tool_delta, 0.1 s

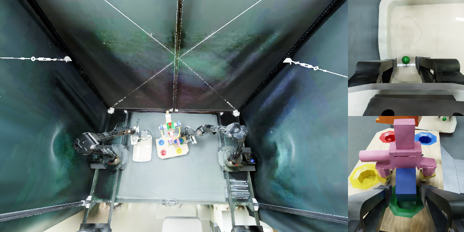R 90 1179 353, -82 48 -31, -34 2 94, 36. L -265 1220 375, 26 97 -1, -1 -1 -100, 28. Camera 1240, 2 90 44, 100 -2 0

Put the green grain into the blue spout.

R500500500500500500501 L500500500500500500497
